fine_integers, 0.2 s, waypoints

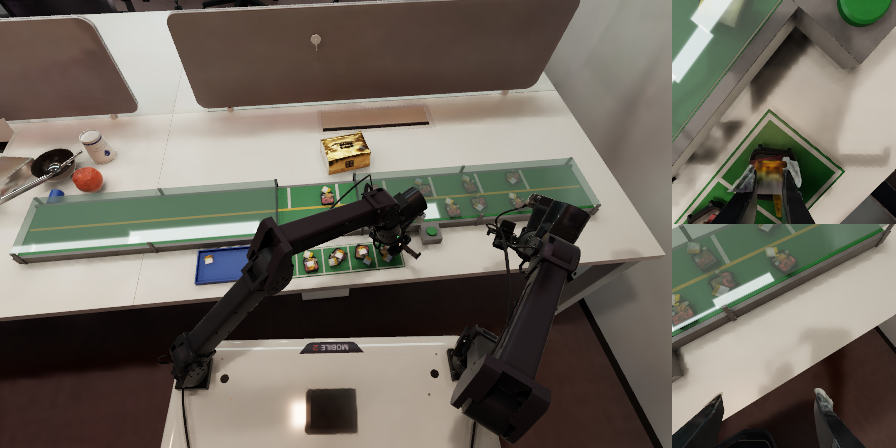R 225 -434 167, 57 -28 -77, -44 -90 0, 57. L 295 -164 37, 20 -21 -96, -72 -69 0, 19. Camera -166 0 866, 54 -2 -84, -3 -100 1
22517,-43398,16713,27444,-6352,9909,5711,29528,-16429,3714,27581,-11843,4089,1857

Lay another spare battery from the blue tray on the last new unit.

22513,-43398,16702,27465,-6343,9899,5769,29427,-16541,3232,27576,-11787,4130,0
